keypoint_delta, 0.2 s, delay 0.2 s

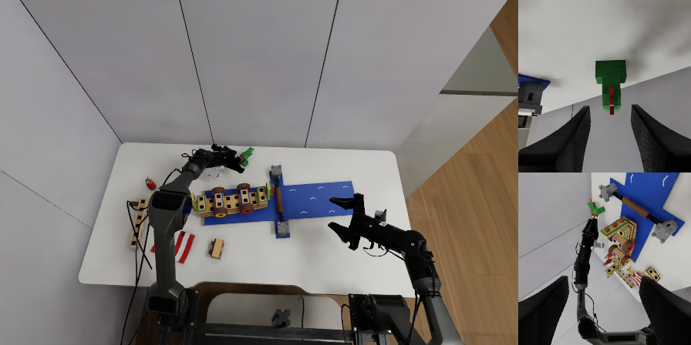R 212 804 312, -65 50 57, 2 76 -64, 74. L -88 1013 629, 50 71 50, -71 1 71, 41. Camera 1089, 0 88 48, 100 0 0

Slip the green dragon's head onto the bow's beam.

R500500500500497503500504497 L519529519495499503503500498
